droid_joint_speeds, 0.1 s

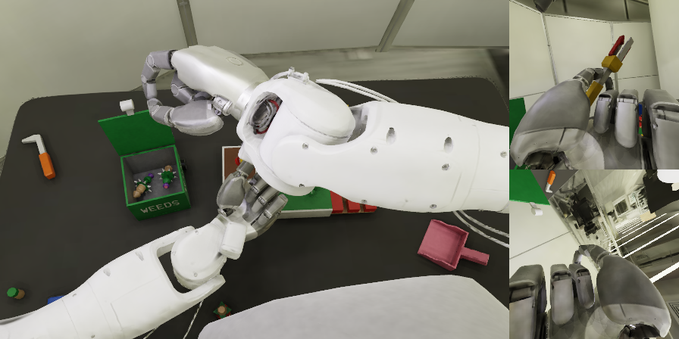R joints 104 -17 -10 92 -54 -23 -21, 482 197 367, 10 82 -56, -97 -3 -23, 0, tips -41 -88 189, -40 -90 189, -28 -73 100, -8 -77 94, 10 -85 84. L joints 51 -43 8 97 47 14 14, 485 32 215, 52 -45 72, 27 -72 -64, 10, tips -44 84 190, -45 103 189, -28 77 99, -7 79 94, 11 86 83. Camera 174 71 766, 45 -2 -89, -4 -100 0

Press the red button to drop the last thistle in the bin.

[0.00, 0.00, 0.00, 0.00, 0.00, 0.00, 0.00, 1.00, 0.000, 0.000, 0.000, 0.000, 0.000, 0.000, 0.000, 0.000, 0.000, 0.000, 0.000, 0.000, 0.000, 0.000, 0.000, -0.23, 0.07, 0.20, 0.00, 0.36, 0.05, 0.02, 1.00, 0.000, 0.000, 0.000, 0.000, 0.000, 0.000, 0.000, 0.000, 0.000, 0.000, 0.000, 0.000, 0.000, 0.000, 0.000]
